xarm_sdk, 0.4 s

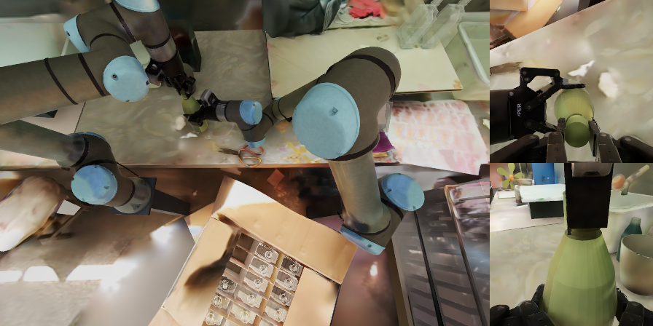R 345 232 136, 34 85 -40, 93 -38 0, 72. L 342 225 239, 5 1 -100, 38 93 2, 28. Camera -120 -24 774, 34 4 -94, 3 -100 -3
right.set_servo_cartesian([344.5, 232.3, 136.3, -179.5, -66.2, 67.3])
right.set_gripper_position(697)
left.set_servo_cartesian([341.6, 225.1, 239.3, 178.6, 2.3, 157.7])
left.set_gripper_position(276)

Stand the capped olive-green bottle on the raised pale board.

right.set_servo_cartesian([344.3, 232.4, 136.5, -179.4, -66.3, 67.3])
right.set_gripper_position(312)
left.set_servo_cartesian([341.6, 224.8, 238.8, 178.5, 2.2, 152.4])
left.set_gripper_position(5)
